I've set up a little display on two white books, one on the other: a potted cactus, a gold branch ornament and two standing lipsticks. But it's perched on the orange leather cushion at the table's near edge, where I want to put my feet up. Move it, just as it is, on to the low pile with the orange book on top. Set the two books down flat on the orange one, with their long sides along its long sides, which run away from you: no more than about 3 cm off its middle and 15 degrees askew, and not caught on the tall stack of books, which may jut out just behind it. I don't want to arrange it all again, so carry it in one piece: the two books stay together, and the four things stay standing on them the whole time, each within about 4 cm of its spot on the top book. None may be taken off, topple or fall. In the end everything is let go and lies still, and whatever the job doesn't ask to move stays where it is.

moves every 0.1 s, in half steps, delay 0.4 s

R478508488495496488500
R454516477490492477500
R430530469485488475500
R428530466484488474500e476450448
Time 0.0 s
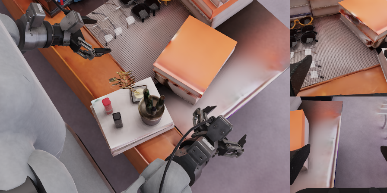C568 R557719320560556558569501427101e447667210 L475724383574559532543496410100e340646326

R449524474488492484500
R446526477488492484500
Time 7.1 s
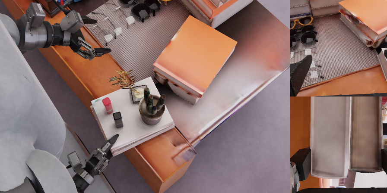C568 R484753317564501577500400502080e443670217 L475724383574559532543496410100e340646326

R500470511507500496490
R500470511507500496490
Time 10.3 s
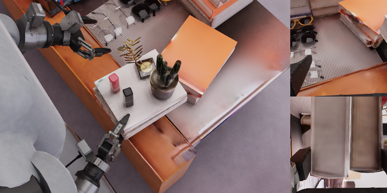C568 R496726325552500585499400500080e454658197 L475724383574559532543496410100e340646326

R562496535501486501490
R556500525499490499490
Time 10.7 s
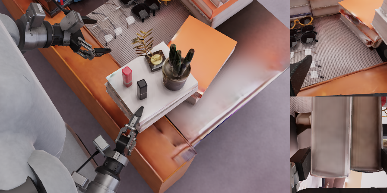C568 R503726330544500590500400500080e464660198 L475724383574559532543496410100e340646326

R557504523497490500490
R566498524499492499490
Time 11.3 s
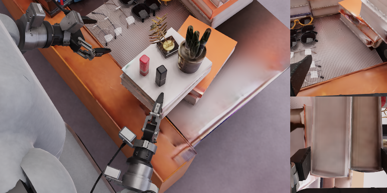C568 R515726339530500596500400500081e477663202 L475724383574559532543496410100e340646326

R564502525499492501490
R562504519500498500490
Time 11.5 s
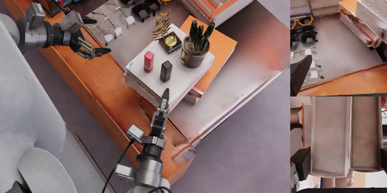C568 R520726343525500597499400500081e481664204 L475724383574559532543496410100e340646326

R550510516500498500490
R542510513500498500490
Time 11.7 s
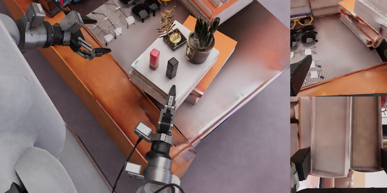C568 R523726345519500598500400500081e485665207 L475724383574559532543496410100e340646326

R535500508
R532500505
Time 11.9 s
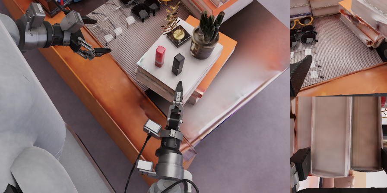C568 R528727347517500599499400501081e488666209 L475724383574559532543496410100e340646326

R524506502
R520510501
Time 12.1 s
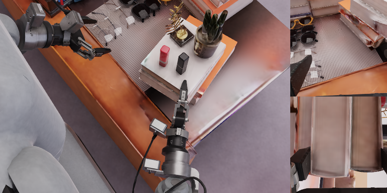C568 R529729349514501599499400502081e490667211 L475724383574559532543496410100e340646326

R521512499
R521516499
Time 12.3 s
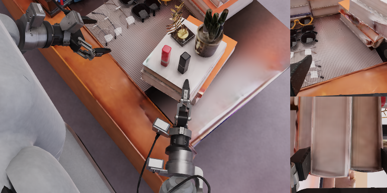C568 R531729349514501599499400501081e491667213 L475724383574559532543496410100e340646326

R520520498
R520518495
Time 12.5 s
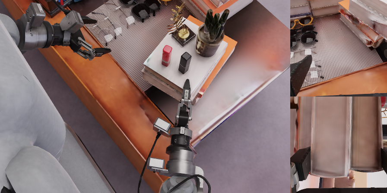C568 R531730350514500599499400500081e491668214 L475724383574559532543496410100e340646326

R520516495
R519514494496504501490
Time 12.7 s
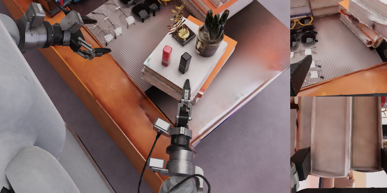C568 R531730350514499599499400499081e491668215 L475724383574559532543496410100e340646326

R519514494496504501490
R519514494494504503490
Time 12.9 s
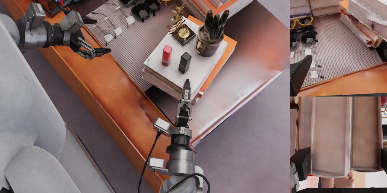C568 R531731350514498599499400498081e491669216 L475724383574559532543496410100e340646326

R519514494494504503490
R516512493
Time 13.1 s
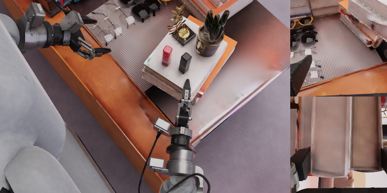C568 R531731350514498599498400498081e491669216 L475724383574559532543496410100e340646326

R513510493
R510510493
R507508493
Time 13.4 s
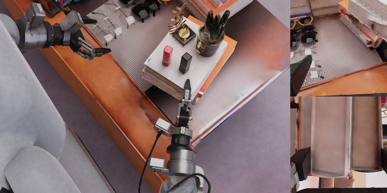C568 R532731350514499599499400499080e492669216 L475724383574559532543496410100e340646326

R506508495
R503508494
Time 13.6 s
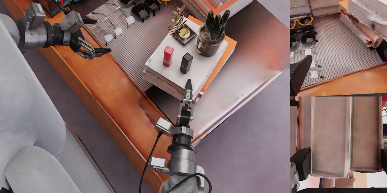C568 R532731350515499599500400499080e492669216 L475724383574559532543496410100e340646326

R502508496
R502508496
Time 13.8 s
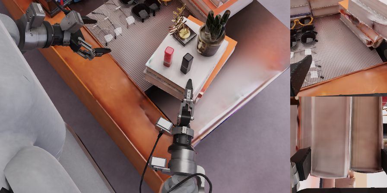C568 R533731350515499599500400499080e492669216 L475724383574559532543496410100e340646326

R502506496500500500521
R502506496500500500521
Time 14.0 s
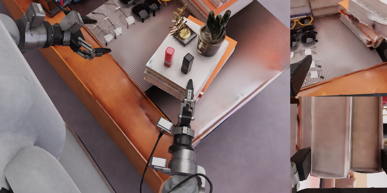C568 R533731350515500599500400500080e492669216 L475724383574559532543496410100e340646326

R497506497500500500519
R486510502499498501507
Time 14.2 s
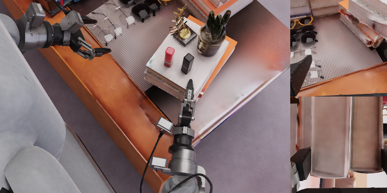C568 R533731350515500599500400500080e492669216 L475724383574559532543496410100e340646326

R486508502
R489506502
